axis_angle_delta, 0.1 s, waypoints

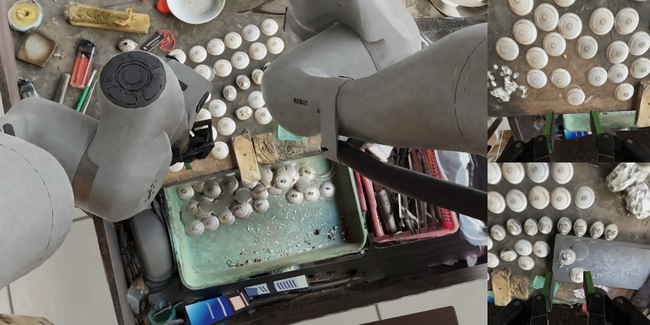R 498 -95 61, -1 1 -100, 32 -95 -1, 40. L 391 118 43, -1 -1 -100, 13 -99 1, 46. Camera 118 30 1101, 24 -2 -97, -8 -100 0

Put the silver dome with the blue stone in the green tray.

right position: 0.7 0.6 -0.6; rotation: -0.41 -0.82 -0.40 0.9; gripper: 4.0
left position: 0.7 -0.5 -0.6; rotation: 0.47 -0.87 0.16 0.6; gripper: 4.6
